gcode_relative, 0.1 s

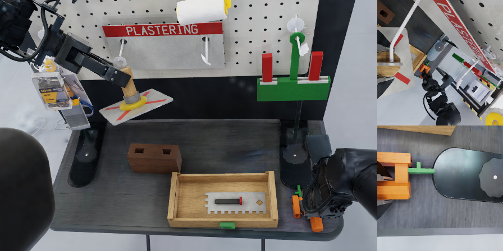R 449 -363 18, 24 1 -97, 6 -100 0, 24. L 544 35 385, -1 -75 -66, -79 -40 47, 32. Camera 9 -202 883, 63 14 -76, 8 -99 -12

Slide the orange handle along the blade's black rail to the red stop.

T1 G91 G1 X0.0 Y0.0 Z0.0 A0.0 B0.0 C0.0 S10.6
T2 G91 G1 X1.3 Y0.8 Z-1.4 A0.0 B0.0 C0.0 S18.1
